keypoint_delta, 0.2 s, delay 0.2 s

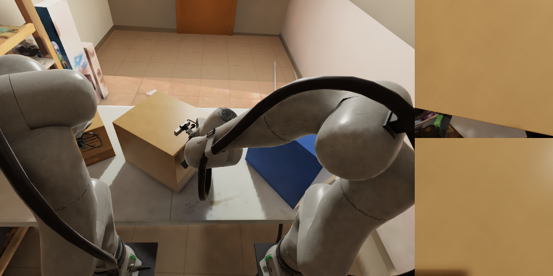R -37 757 595, -35 91 20, 53 2 85, 91. L -584 766 621, -55 83 10, 76 44 47, 91. Camera 919, 3 72 69, 100 -5 0

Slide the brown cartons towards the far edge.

R462491511495498511505496505 L461494529503497505502502520
